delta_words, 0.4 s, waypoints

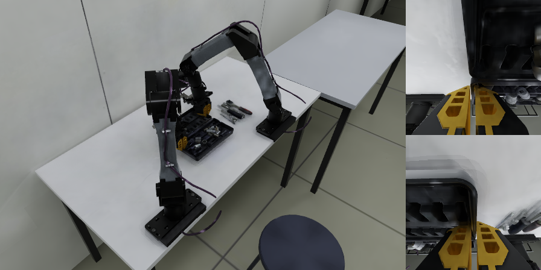R 11 814 1032, 27 93 -23, 68 -1 74, 4. L -83 808 816, 27 93 -26, 68 1 74, 4. Camera 854, 0 67 74, 100 0 0

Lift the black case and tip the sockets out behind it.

R left 1 up 2 tipaway 0 close 4 L right 1 up 4 near 3 tipaway 0 close 4
